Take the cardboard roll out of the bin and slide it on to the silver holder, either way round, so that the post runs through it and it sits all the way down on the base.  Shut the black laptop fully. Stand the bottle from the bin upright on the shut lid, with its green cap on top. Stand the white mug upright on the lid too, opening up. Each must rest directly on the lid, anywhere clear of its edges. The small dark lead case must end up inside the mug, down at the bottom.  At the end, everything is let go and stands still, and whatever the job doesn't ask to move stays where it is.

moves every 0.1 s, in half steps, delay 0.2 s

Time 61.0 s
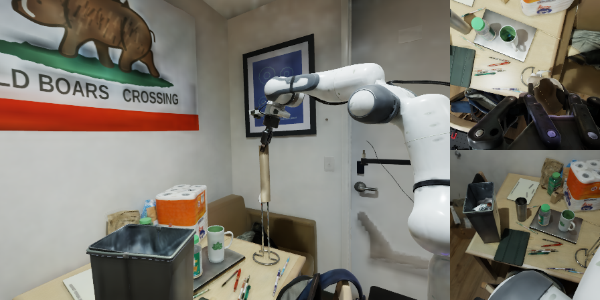C503 R546515520472596510539502592039e614477407

R503610495
R505626491
R507634490
R509636487
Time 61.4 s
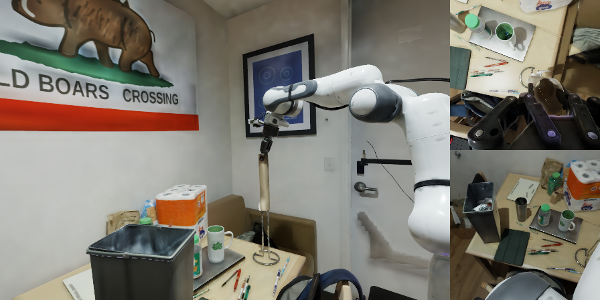C503 R545527521473596510540502592039e614477406

R509634487
R507630486505498503500
R507628486505498503500
R506628489505498503500
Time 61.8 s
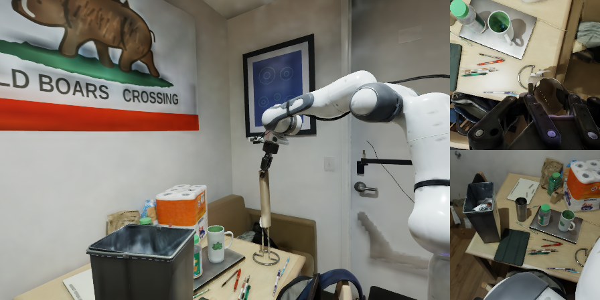C503 R546546521474596510540501592039e614477406

R505630494505498503500
R504634497
R503614499
R502594501
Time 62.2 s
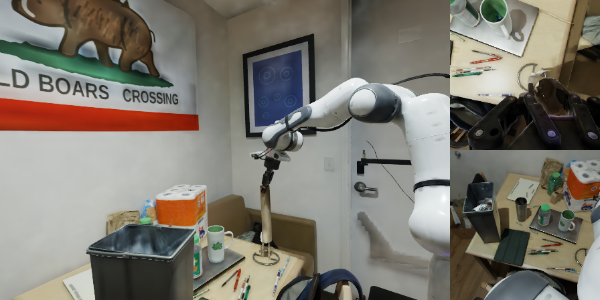C503 R547567520474596511540501592039e613477407

R501566503
R501548503504496502500
R501538503504496502500
R500536504505496503500
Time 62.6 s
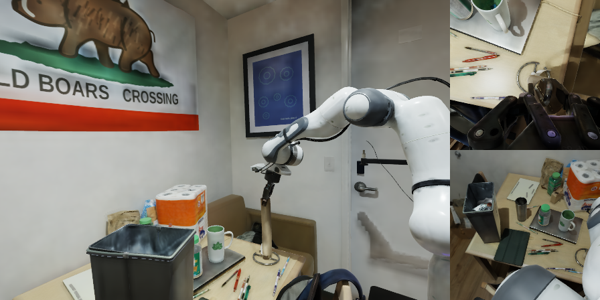C503 R547581519473596510540501592039e611479410

R500528504505498503500
R500520504
R501512503
R501510503
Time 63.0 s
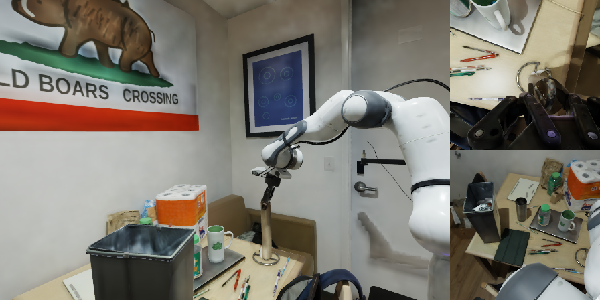C503 R547585519473596510540501592039e611480411

R501510503
R501510503
R502510501504498500531
R503510499503498499531
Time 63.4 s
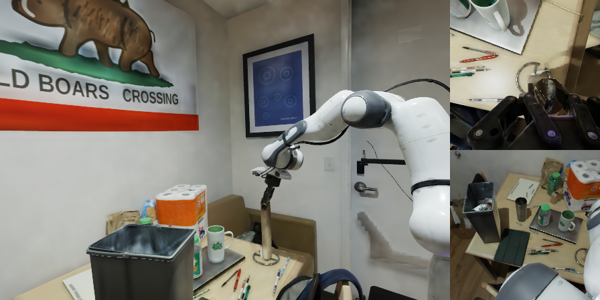C503 R547585520472595511540501592039e611480411

R504510497500498500528
R500502500500500500519
R499494502500500500509
R498492504
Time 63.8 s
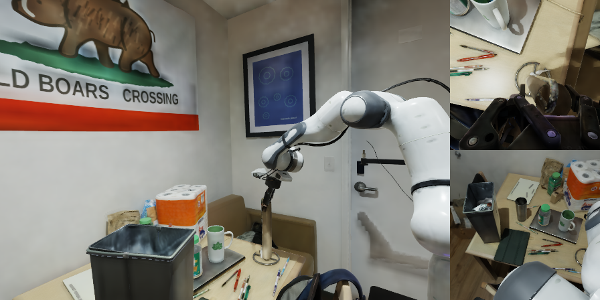C503 R547587519472595512539500592066e610481411

R497492501
R499492502
R499494502
R499494502
R499494502
R500496500
hold
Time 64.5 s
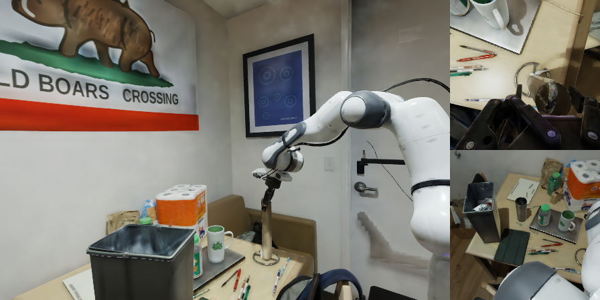C503 R547587520472595512539500592070e610481411

hold
hold
R501472498
R501442498
R501402498
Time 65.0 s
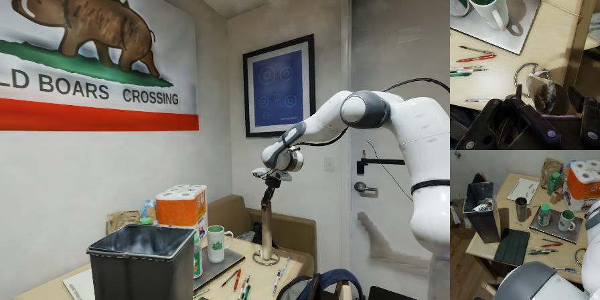C503 R547586520472595512539499592070e610480411

R502376496
R505376496
R505388496
R505432498
